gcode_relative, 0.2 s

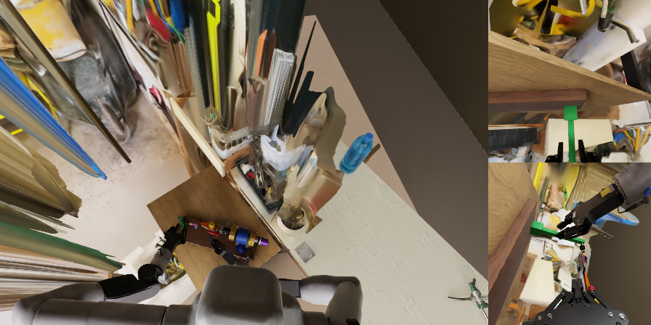R 294 151 68, 63 76 12, -31 11 94, 0. L 338 279 37, 85 -19 -50, 22 98 0, 24. Camera 37 12 1202, 47 2 -88, 5 -100 1

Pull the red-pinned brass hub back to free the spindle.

T2 G91 G1 X-10.6 Y3.2 Z6.2 A0.0 B0.0 C0.0 S24.1
